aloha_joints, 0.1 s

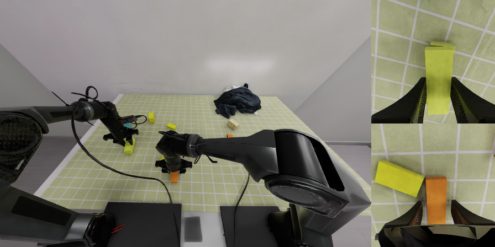R joints 64 120 -87 -2 61 67, 182 70 17, 0 1 -100, -4 -100 -1, 44. L joints 7 101 -60 -3 53 -8, 311 317 45, 0 0 -100, 24 -97 0, 28. Camera 16 28 504, 68 -1 -73, -1 -100 1
[0.115, 1.764, -1.054, -0.055, 0.926, -0.144, 0.28, 1.121, 2.099, -1.511, -0.039, 1.062, 1.168, 0.44]

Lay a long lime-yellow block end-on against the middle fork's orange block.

[0.115, 1.753, -1.065, -0.054, 0.949, -0.144, 0.00, 1.121, 2.089, -1.521, -0.036, 1.080, 1.164, 0.45]
